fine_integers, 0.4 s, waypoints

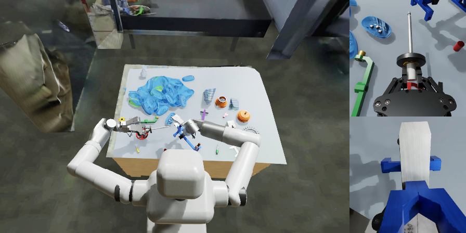R 427 -28 71, 24 17 -96, 67 -75 3, 14. L 451 223 92, 19 -84 -52, -98 -21 -2, 16. Camera -122 19 1243, 51 1 -86, 3 -100 1
42655,-2776,7134,-28346,-10889,-4396,1393,45121,22266,9221,17848,-14610,10244,1581

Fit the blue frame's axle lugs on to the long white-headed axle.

44439,-2683,6284,-29968,-6688,-4413,0,45491,20704,6896,17857,-14609,10229,0
